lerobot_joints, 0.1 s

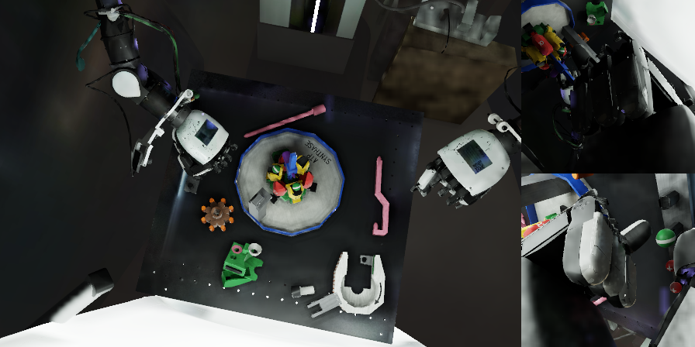R joints -39 -57 72 -67 38 -31, 440 -174 33, 5 1 -100, -35 -94 -3, 23, tips 19 97 72, 20 48 77, 16 74 8, 35 72 0, 52 73 -14. L joints -7 -29 69 -59 48 142, 425 283 204, -14 -43 -89, 77 -61 17, 65, tips 32 -114 71, 29 -24 74, 20 -72 11, 36 -69 -3, 50 -67 -14. Camera 735 22 1182, -25 -5 -97, -22 98 0
{"right_j1.pos": -38.6, "right_j2.pos": -56.6, "right_j3.pos": 72.2, "right_j4.pos": -66.5, "right_j5.pos": 38.3, "right_j6.pos": -31.3, "right_grip.pos": 24, "right_thumb_x.pos": 19.5, "right_thumb_y.pos": 96.5, "right_thumb_z.pos": 72.3, "right_index_x.pos": 20.2, "right_index_y.pos": 48.4, "right_index_z.pos": 76.5, "right_middle_x.pos": 15.9, "right_middle_y.pos": 74.3, "right_middle_z.pos": 8.5, "right_ring_x.pos": 35.2, "right_ring_y.pos": 72.4, "right_ring_z.pos": -0.4, "right_little_x.pos": 51.5, "right_little_y.pos": 73.1, "right_little_z.pos": -14.1, "left_j1.pos": -7.1, "left_j2.pos": -29.4, "left_j3.pos": 68.8, "left_j4.pos": -58.7, "left_j5.pos": 47.6, "left_j6.pos": 141.9, "left_grip.pos": 68, "left_thumb_x.pos": 31.9, "left_thumb_y.pos": -114.4, "left_thumb_z.pos": 71.0, "left_index_x.pos": 28.9, "left_index_y.pos": -23.8, "left_index_z.pos": 73.6, "left_middle_x.pos": 20.5, "left_middle_y.pos": -71.8, "left_middle_z.pos": 11.4, "left_ring_x.pos": 35.6, "left_ring_y.pos": -69.5, "left_ring_z.pos": -3.0, "left_little_x.pos": 50.0, "left_little_y.pos": -67.5, "left_little_z.pos": -14.5}

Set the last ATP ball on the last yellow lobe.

{"right_j1.pos": -39.0, "right_j2.pos": -56.9, "right_j3.pos": 72.5, "right_j4.pos": -65.9, "right_j5.pos": 38.4, "right_j6.pos": -31.9, "right_grip.pos": 20, "right_thumb_x.pos": 19.5, "right_thumb_y.pos": 96.4, "right_thumb_z.pos": 72.3, "right_index_x.pos": 20.2, "right_index_y.pos": 48.5, "right_index_z.pos": 76.5, "right_middle_x.pos": 15.9, "right_middle_y.pos": 74.3, "right_middle_z.pos": 8.5, "right_ring_x.pos": 35.2, "right_ring_y.pos": 72.4, "right_ring_z.pos": -0.4, "right_little_x.pos": 51.5, "right_little_y.pos": 73.1, "right_little_z.pos": -14.1, "left_j1.pos": -7.1, "left_j2.pos": -29.4, "left_j3.pos": 68.8, "left_j4.pos": -58.7, "left_j5.pos": 47.6, "left_j6.pos": 141.9, "left_grip.pos": 74, "left_thumb_x.pos": 31.9, "left_thumb_y.pos": -114.0, "left_thumb_z.pos": 71.0, "left_index_x.pos": 28.9, "left_index_y.pos": -24.2, "left_index_z.pos": 73.6, "left_middle_x.pos": 20.5, "left_middle_y.pos": -71.8, "left_middle_z.pos": 11.5, "left_ring_x.pos": 35.6, "left_ring_y.pos": -69.5, "left_ring_z.pos": -3.0, "left_little_x.pos": 50.0, "left_little_y.pos": -67.5, "left_little_z.pos": -14.5}
